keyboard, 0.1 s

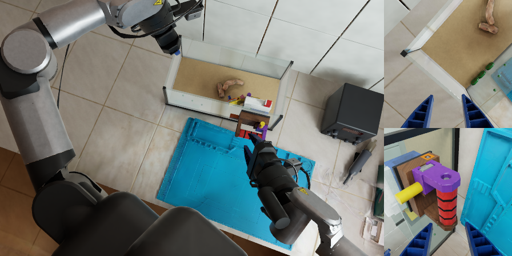R 163 932 219, -20 66 73, -19 70 -69, 39. L -54 844 477, 22 97 4, 50 -8 -86, 34. Camera 1055, 0 96 27, 100 0 0

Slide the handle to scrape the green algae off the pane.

esc
